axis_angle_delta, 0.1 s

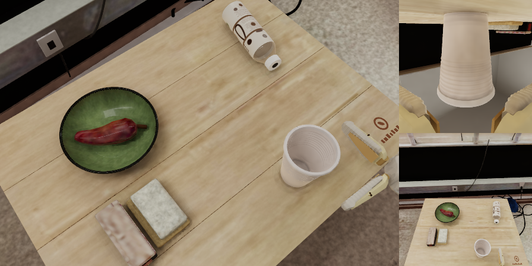R 327 -156 92, 78 63 0, -63 78 0, 146. Camera 308 216 704, 35 -30 -89, -65 -76 1

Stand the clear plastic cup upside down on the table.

position: 1.9 1.6 -2.1; rotation: 0.74 0.67 -0.05 0.1; gripper: 14.7
